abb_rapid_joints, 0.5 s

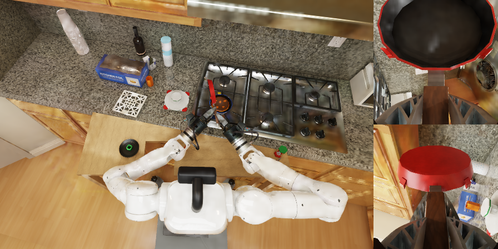R joints -159 1 122 -133 145 -20 31, 430 -105 186, 79 60 14, 27 -13 -95, 22. L joints 63 -49 -32 -118 -125 -18 -8, 464 -96 194, 67 -68 28, -27 12 95, 22. Camera -111 20 1102, 47 3 -88, 3 -100 -1
T_ROB_R: MoveAbsJ [-158.9,0.7,122.3,-133.1,145.0,-19.8,30.8], vmax, fine, tool0;
T_ROB_R: g_MoveTo 21.8;
T_ROB_L: MoveAbsJ [63.0,-49.0,-31.5,-118.3,-125.2,-17.6,-7.9], vmax, fine, tool0;
T_ROB_L: g_MoveTo 21.7;

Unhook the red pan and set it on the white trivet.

T_ROB_R: MoveAbsJ [-159.4,1.6,122.0,-132.7,145.6,-20.5,32.3], vmax, fine, tool0;
T_ROB_R: g_MoveTo 49.8;
T_ROB_L: MoveAbsJ [63.0,-49.0,-31.5,-118.6,-125.1,-17.8,-7.5], vmax, fine, tool0;
T_ROB_L: g_MoveTo 0.0;
